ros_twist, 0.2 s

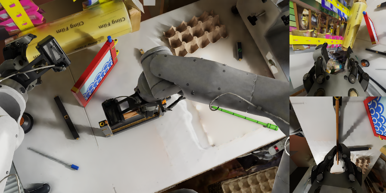R 433 -77 169, 1 25 -97, 100 -2 0, 6. L 600 114 396, 77 -39 -50, -60 -20 -77, 56. Camera 200 2 1063, 28 -12 -95, -39 -92 0

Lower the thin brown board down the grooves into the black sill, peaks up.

right_twist: {linear: {x: 0.001, y: -0.002, z: -0.057}, angular: {x: 0.00, y: 0.00, z: 0.00}}
right_gripper: {position: 0.000}
left_twist: {linear: {x: 0.000, y: 0.000, z: 0.000}, angular: {x: 0.00, y: 0.00, z: 0.00}}
left_gripper: {position: 0.057}
